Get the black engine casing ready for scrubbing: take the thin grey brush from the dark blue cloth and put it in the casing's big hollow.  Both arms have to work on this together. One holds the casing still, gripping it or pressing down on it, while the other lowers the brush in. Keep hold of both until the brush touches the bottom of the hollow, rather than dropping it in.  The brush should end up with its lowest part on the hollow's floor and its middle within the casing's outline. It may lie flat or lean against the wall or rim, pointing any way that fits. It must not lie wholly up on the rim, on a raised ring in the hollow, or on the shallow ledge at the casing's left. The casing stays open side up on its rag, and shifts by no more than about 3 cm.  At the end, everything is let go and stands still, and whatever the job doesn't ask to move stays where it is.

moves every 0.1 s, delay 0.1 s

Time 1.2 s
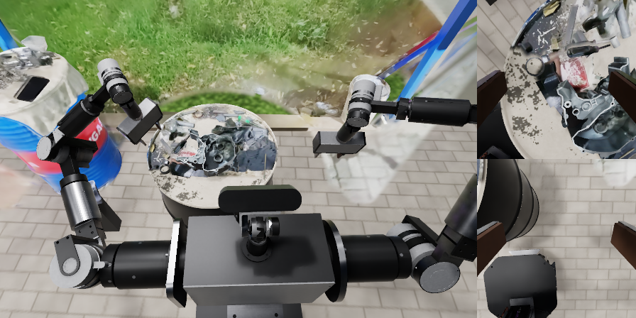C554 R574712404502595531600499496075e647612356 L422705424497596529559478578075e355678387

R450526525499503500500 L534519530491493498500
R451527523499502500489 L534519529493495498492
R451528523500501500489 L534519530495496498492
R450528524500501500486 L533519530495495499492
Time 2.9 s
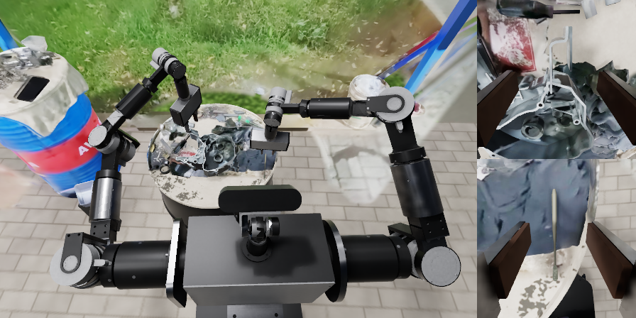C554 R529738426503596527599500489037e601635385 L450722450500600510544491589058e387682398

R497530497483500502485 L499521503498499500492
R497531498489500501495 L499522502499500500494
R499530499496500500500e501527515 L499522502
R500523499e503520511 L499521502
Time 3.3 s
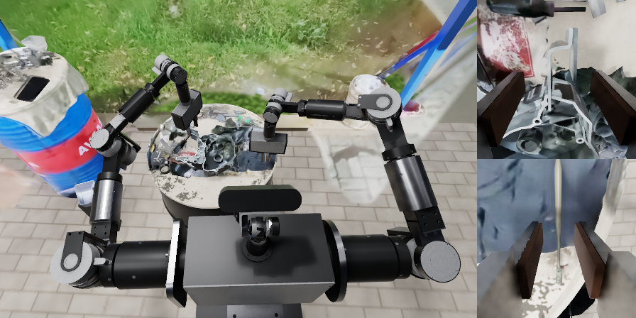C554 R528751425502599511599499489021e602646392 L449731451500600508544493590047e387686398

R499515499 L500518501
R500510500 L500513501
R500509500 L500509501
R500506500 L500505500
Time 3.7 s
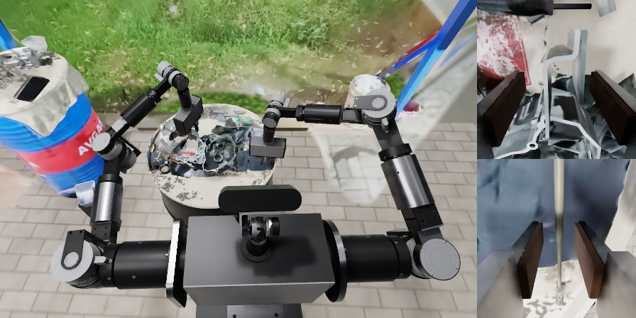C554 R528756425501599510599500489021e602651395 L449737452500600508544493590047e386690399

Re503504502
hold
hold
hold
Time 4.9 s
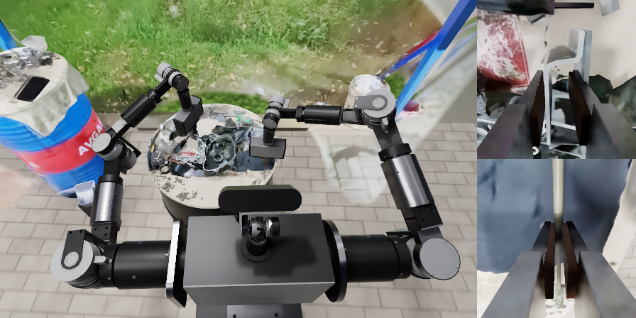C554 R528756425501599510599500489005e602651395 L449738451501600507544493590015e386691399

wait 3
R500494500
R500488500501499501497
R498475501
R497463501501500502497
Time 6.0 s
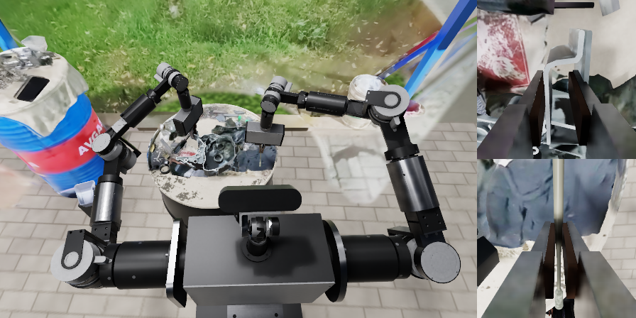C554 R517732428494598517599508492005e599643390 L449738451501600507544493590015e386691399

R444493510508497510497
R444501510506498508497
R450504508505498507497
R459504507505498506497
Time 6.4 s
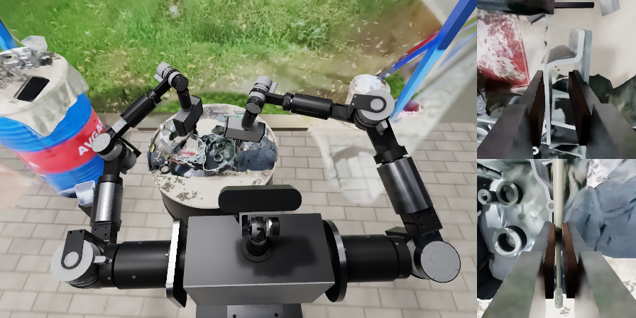C554 R493730432479594527597522497005e590647389 L449738451501600507544493590015e386691399

R473503504503499504497
R484502502501499502497e492513503
R492501501e497510504
R498501499
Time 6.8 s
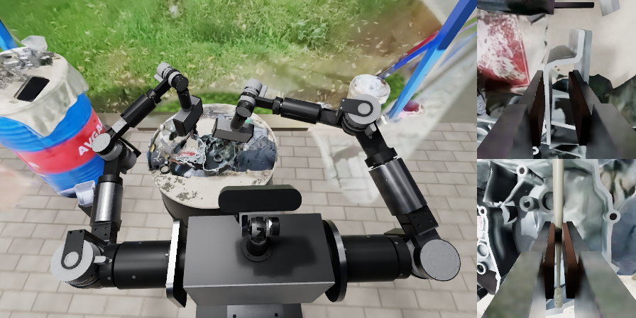C554 R485731434475592529596527499005e584651389 L449738451501600507544493590015e386691399

hold
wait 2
R501506501
R501511502
R501520503
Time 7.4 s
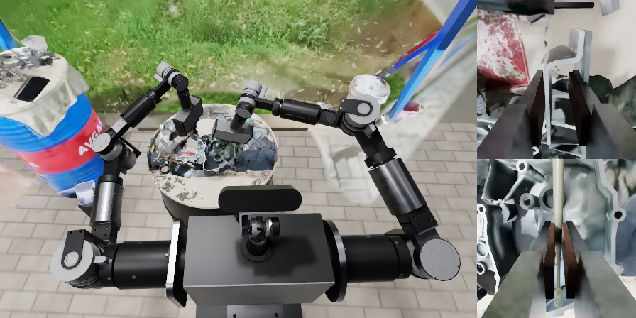C554 R485733434475592529596527499005e584653390 L449738451501600507544493590015e386691399

R501528503500501501497
R501526501e504519510
R501520501e503519509
R500515500
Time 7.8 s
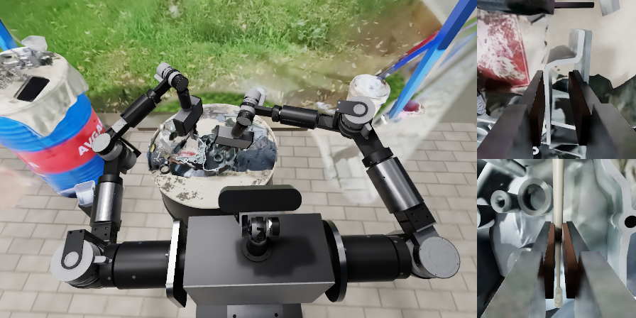C554 R485744435474592530596528499005e585658393 L449738451501600507544493590015e386691399

R500511500
R500509501
R500508501
R500505500e502508504
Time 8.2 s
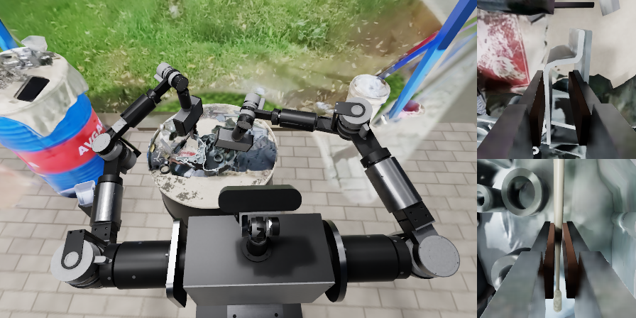C554 R485748435474592529596528498005e585662394 L449738451501600507544493590015e386691399

Re502507503
hold
hold
hold
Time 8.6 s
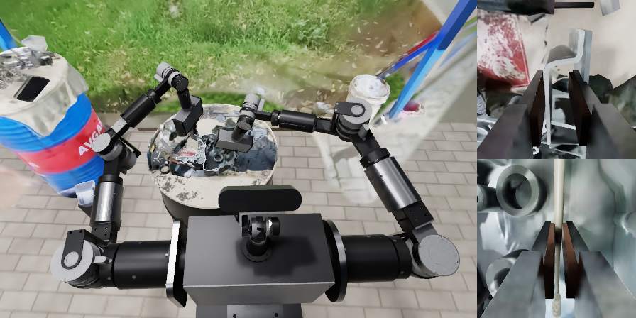C554 R485748435474592530596528499005e585663395 L449738451501600507544493590015e386691399

R500499500500500500514
R500499500500500500510
R500499500 L500500500500500500518
L500500500500500500518
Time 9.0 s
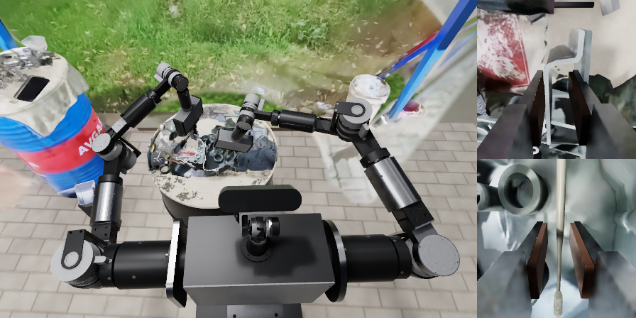C554 R485748435474592529596528498014e585663395 L449738451501600507543493590020e386691399

L500500500500500501511
hold
hold
hold
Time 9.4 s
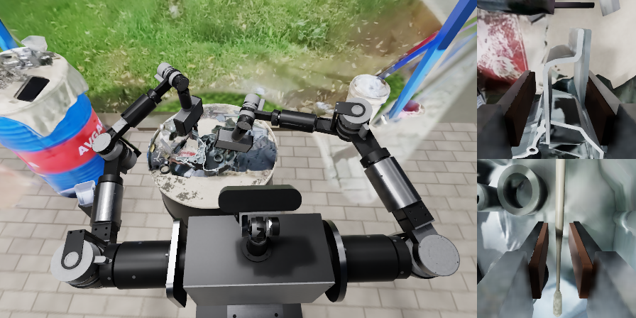C554 R485748435474592529596528498014e586663395 L449738451500600507543494590032e386690399

R501493499
R502486499
R504472498e508491500 L500493500
R506459497e510485498 L500487499
R514452496500499501513 L496475497
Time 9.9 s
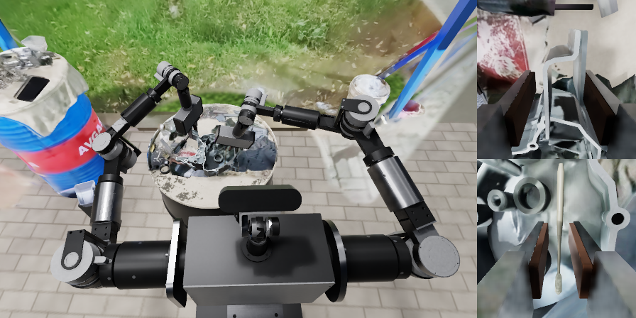C554 R487736434474592529596527498014e590658394 L449735451500600507543494590032e386688398

R524451496500499500513 L492464495
R528454496500500500519 L483463492501500499511
R527460496501500500515 L476466489501500499510
R519473498501501500509 L482477492500500500506
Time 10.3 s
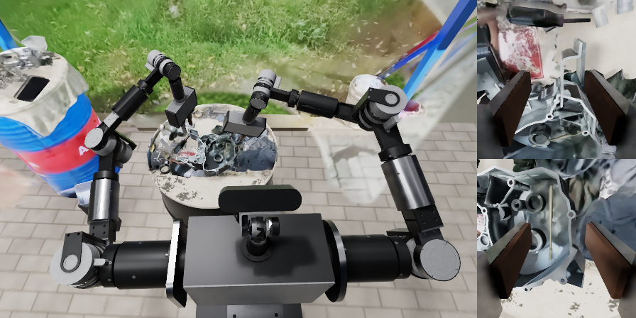C554 R499717432474592529596527499042e599648393 L442720447501600507543493590042e382682397

R511484500500500501505 L489487496
R505493500 L495494498
R501498500
hold
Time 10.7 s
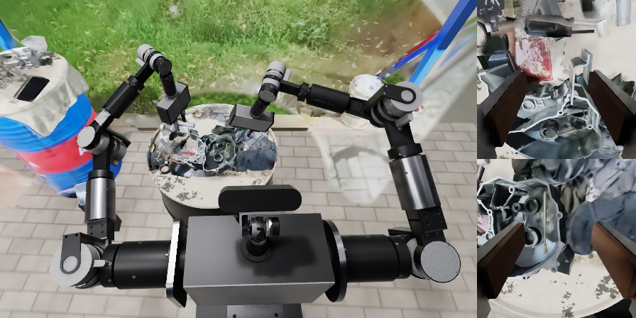C554 R502713432474592529596528499046e603645392 L439717446501600507543493590044e379680396

hold
hold
hold
hold
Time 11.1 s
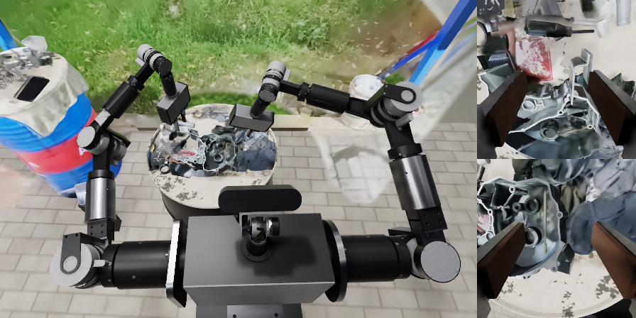C554 R502713432474592529596528499046e603645392 L439717446501600507543493590044e379680396

hold
hold
hold
hold
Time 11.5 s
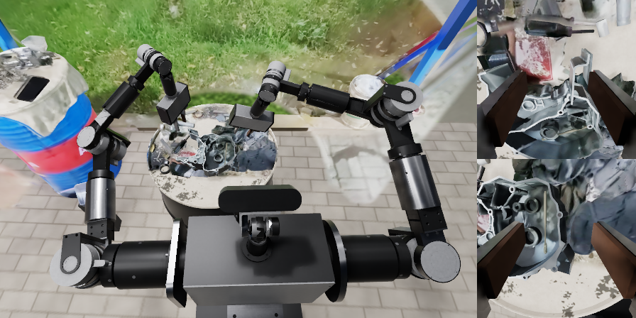C554 R502713432474592529596528499046e603645392 L439717446501600507543493590044e379680396

hold
hold
hold
hold
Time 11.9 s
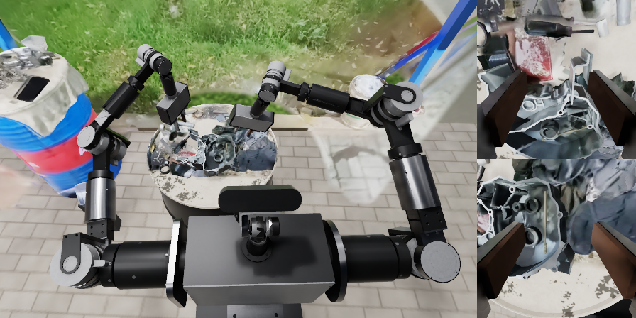C554 R502713432474592529596528499046e603645392 L439717446501600507543493590044e379680396

done
